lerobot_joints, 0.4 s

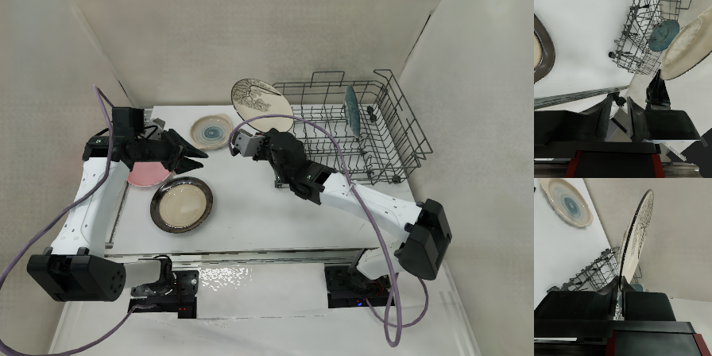R joints 50 84 67 3 27 -58, 365 -34 302, 90 37 -22, 35 -33 88, 5. L joints -2 75 78 -57 38 -53, 286 169 284, 44 -63 -64, 42 -48 77, 30. Camera -116 0 857, 51 -3 -86, -3 -100 1
{"right_j1.pos": 49.9, "right_j2.pos": 84.0, "right_j3.pos": 66.7, "right_j4.pos": 3.0, "right_j5.pos": 27.2, "right_j6.pos": -57.9, "right_grip.pos": 6, "left_j1.pos": -1.7, "left_j2.pos": 75.2, "left_j3.pos": 78.0, "left_j4.pos": -56.9, "left_j5.pos": 38.5, "left_j6.pos": -53.0, "left_grip.pos": 37}

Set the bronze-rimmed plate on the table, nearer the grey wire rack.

{"right_j1.pos": 37.8, "right_j2.pos": 80.4, "right_j3.pos": 70.7, "right_j4.pos": -2.6, "right_j5.pos": 11.6, "right_j6.pos": -48.3, "right_grip.pos": 0, "left_j1.pos": 7.8, "left_j2.pos": 68.4, "left_j3.pos": 64.4, "left_j4.pos": -57.4, "left_j5.pos": 38.6, "left_j6.pos": -40.7, "left_grip.pos": 37}
